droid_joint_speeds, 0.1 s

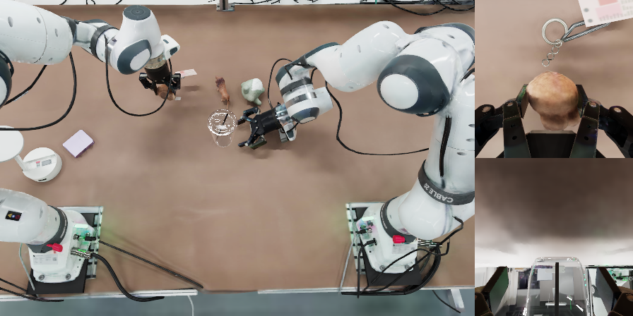R joints 29 32 11 -129 109 135 19, 336 -46 22, -11 85 -52, -99 -13 0, 85. L joints -13 22 -20 -120 7 140 -35, 483 211 85, -3 -1 -100, -4 -100 2, 58. Camera -157 -17 1035, 37 -2 -93, -3 -100 1

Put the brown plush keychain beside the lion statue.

[0.00, 0.00, 0.00, 0.00, 0.00, 0.00, 0.00, 0.00, -0.27, 0.27, 0.11, 0.21, 0.05, 0.05, -0.28, 0.77]
